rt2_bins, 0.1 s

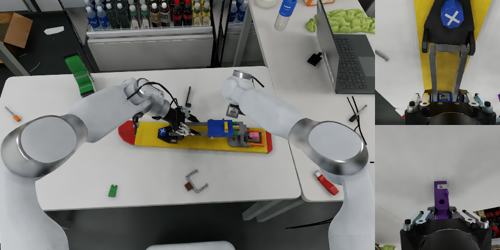R 807 -197 40, 66 -22 -71, 33 94 1, 24. L 586 -15 76, -4 -73 -68, 100 -3 -3, 48. Camera 168 37 896, 47 -1 -88, -3 -100 0

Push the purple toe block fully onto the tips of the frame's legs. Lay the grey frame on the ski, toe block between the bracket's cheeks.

0 128 128 128 128 128 128 230 129 132 130 129 133 143 160
